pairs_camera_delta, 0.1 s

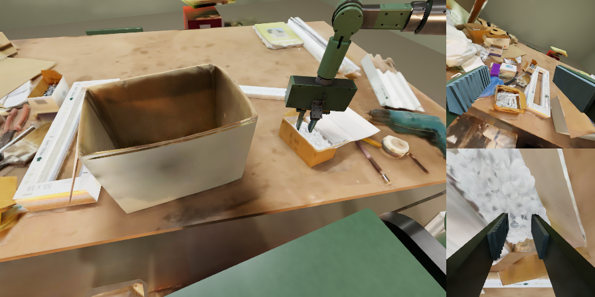R 244 -66 637, -2 66 75, -99 -9 6, 31. L -563 0 130, -34 -42 84, 84 -54 7, 86. Base. Head -21 49. Camera 493, 1 -66 -75

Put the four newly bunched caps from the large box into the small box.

R: position x=+0 y=+0 z=+0 grip=+4 | L: position x=+0 y=+0 z=+0 rotation rx=-0.1 ry=+0.0 rz=+0.0 | base forward=+0 left=+0 turn_left=+0.0 | head pan=+0.0 tilt=-0.1
